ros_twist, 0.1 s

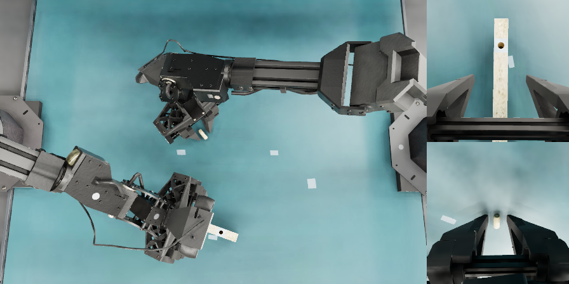R 38 36 13, -23 -19 -95, 63 -77 0, 22. L -163 35 54, -18 -55 -82, -95 32 0, 63. Camera -159 12 797, 21 -1 -98, 1 -100 1

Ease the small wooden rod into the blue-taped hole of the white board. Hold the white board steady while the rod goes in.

right_twist: {linear: {x: 0.005, y: 0.001, z: 0.002}, angular: {x: 0.00, y: 0.00, z: 0.00}}
right_gripper: {position: 0.022}
left_twist: {linear: {x: 0.001, y: 0.002, z: -0.005}, angular: {x: 0.00, y: 0.00, z: 0.00}}
left_gripper: {position: 0.063}
